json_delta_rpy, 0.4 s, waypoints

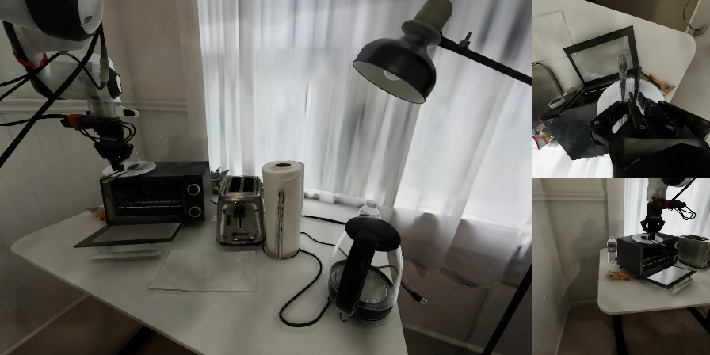R 545 411 241, -2 0 -100, -18 98 0, 18. Camera 53 -305 470, 89 30 -34, 33 -94 2

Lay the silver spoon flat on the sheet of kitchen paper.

{"arm": {"position": {"x": 9.5, "y": 3.8, "z": -11.2}, "rotation": {"roll": -0.5, "pitch": -1.4, "yaw": -0.9}}}
